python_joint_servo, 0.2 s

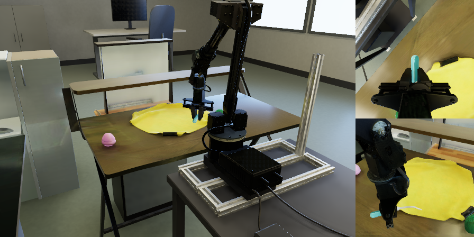R joints -9 -8 50 1 46 37, 196 -36 89, 1 1 -100, 73 68 1, 13. Camera -509 419 430, 81 -44 -39, -48 -88 0
arm.servo_j([-0.164, -0.145, 0.876, 0.019, 0.807, 0.640])
arm.gripper.move(0.013)

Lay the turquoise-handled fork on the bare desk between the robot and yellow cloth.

arm.servo_j([-0.116, -0.054, 1.004, 0.027, 0.590, 0.801])
arm.gripper.move(0.000)
